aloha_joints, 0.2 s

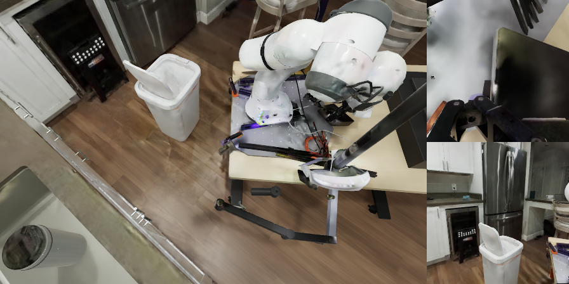R joints -86 -41 -115 -151 -59 141 83, -354 10 -155, 14 -16 -98, -76 -65 0, 79. Camera 179 653 773, 3 -45 -89, -100 -7 0
[-1.502, -0.710, -2.008, -2.643, -1.025, 2.467, 1.446, 0.90]

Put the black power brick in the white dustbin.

[-1.517, -0.707, -1.991, -2.646, -1.016, 2.460, 1.439, 0.44]
